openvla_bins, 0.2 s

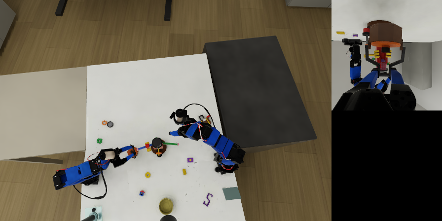R 41 65 713, -56 -6 83, 53 -79 30, 44. L -148 171 762, 87 -27 41, -40 -87 29, 22. Camera 894, -1 -33 -94

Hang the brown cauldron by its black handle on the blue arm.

128 128 128 128 128 128 98 128 128 128 128 128 127 0
